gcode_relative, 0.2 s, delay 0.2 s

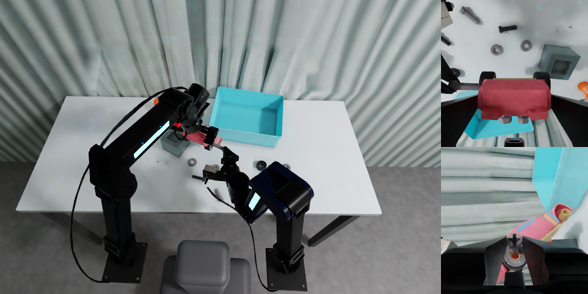R 349 -50 219, 96 27 -7, -7 0 -100, 21. L 379 58 268, 28 -9 -96, 38 93 2, 93. Camera -142 -32 1003, 54 0 -84, 4 -100 2

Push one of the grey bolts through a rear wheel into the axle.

T1 G91 G1 X0.0 Y-0.9 Z0.2 A0.0 B0.0 C0.0 S0.0
T2 G91 G1 X0.2 Y0.3 Z0.1 A0.0 B0.0 C0.0 S52.6
